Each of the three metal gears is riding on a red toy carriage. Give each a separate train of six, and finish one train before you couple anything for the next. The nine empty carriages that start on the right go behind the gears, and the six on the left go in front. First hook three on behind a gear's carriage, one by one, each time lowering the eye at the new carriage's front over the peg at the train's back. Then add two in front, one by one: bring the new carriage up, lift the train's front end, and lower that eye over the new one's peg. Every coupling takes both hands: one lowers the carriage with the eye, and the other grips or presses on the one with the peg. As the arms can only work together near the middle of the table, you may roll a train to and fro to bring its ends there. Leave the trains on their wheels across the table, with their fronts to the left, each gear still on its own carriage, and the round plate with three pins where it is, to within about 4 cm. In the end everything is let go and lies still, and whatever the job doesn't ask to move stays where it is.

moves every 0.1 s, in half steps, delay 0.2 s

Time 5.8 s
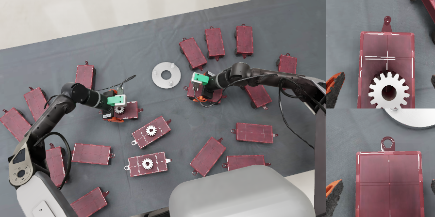C573 R535720336451586512524500597098 L453716312550587502506499400099

R496522499498500500494 L497538503
R496510499500500500485 L499528504500498500493
R496504501500500500487 L501520504500500500493
R496502501500498500474 L501508504502500500484
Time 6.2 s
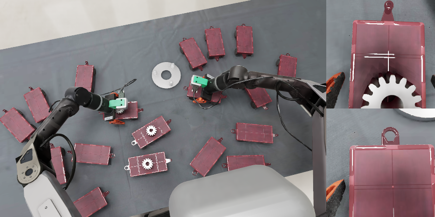C573 R535726336452587512525501597090 L453725312550587502506499400098

R496500501502498500480 L501502504502500500487
R498500500500500500488 L500500502500500500474
R498500500500500500488 L500500502500498500480
R498500501500500500488 L500500502502498500487
